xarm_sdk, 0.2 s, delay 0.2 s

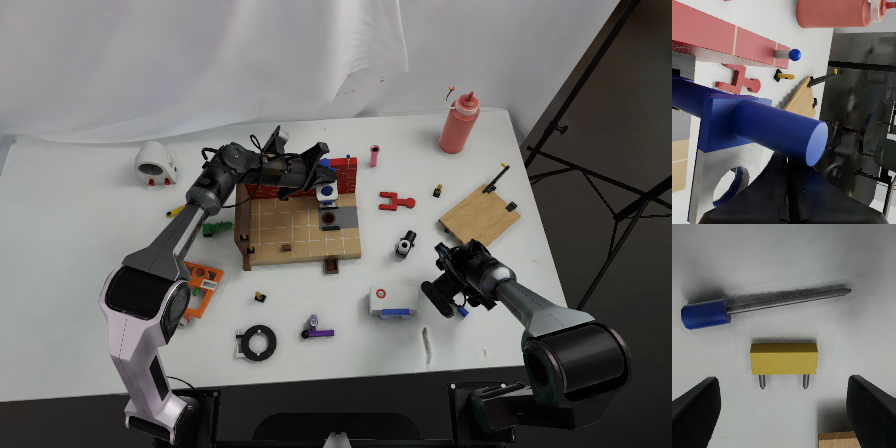R 258 -289 59, 14 -22 -97, 83 55 0, 73. L 439 -3 222, 25 -78 -58, 16 -55 82, 0. Camera -7 -10 940, 42 0 -91, -3 -100 -1
right.set_servo_cartesian([257.5, -289.2, 58.7, -179.8, 14.9, 123.5])
right.set_gripper_position(618)
left.set_servo_cartesian([438.9, -3.2, 222.0, 125.3, -0.6, 17.1])
left.set_gripper_position(0)

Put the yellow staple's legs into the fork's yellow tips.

right.set_servo_cartesian([257.6, -289.3, 58.8, -179.8, 14.9, 123.6])
right.set_gripper_position(624)
left.set_servo_cartesian([454.2, 0.0, 224.4, 125.2, -0.4, 17.0])
